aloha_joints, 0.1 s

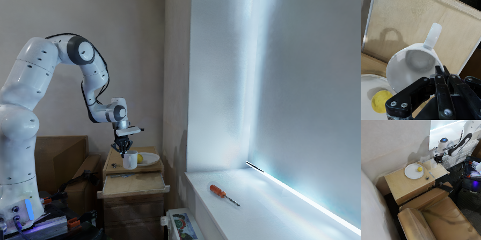R joints -2 24 17 -124 -19 149 -47, 555 150 167, 7 -4 -100, -96 27 -8, 6. Camera -208 -849 550, 79 60 -13, 61 -79 2
[-0.033, 0.412, 0.292, -2.162, -0.323, 2.607, -0.826, 0.07]

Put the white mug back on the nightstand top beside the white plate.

[0.019, 0.470, 0.312, -2.036, -0.291, 2.525, -0.795, 0.00]
